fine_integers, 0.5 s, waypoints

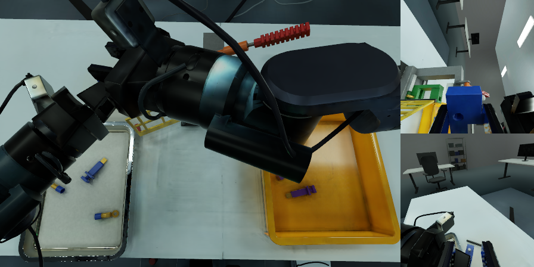R 319 141 350, 38 90 -20, 91 -40 -7, 31. L 313 169 266, 78 -61 -10, 2 -13 99, 39. Camera 139 14 612, 29 0 -96, 1 -100 1
31876,14097,35037,-16927,-10431,-13244,3102,31334,16939,26637,15814,6854,7444,3937

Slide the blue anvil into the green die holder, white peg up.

27615,10997,27208,-21453,-9719,-11530,3236,31336,16918,26617,15804,6872,7433,0
